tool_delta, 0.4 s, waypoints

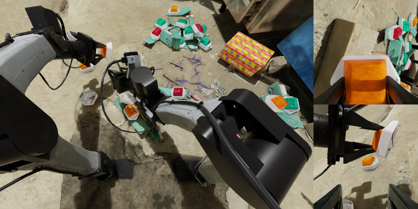R -152 388 290, -73 15 66, 64 47 60, 49. L -228 398 401, 42 65 63, 37 -76 53, 41. Camera 563, 1 93 37, 100 -1 0

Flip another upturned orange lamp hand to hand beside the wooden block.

R461515471509472482512 L541496524511501547459
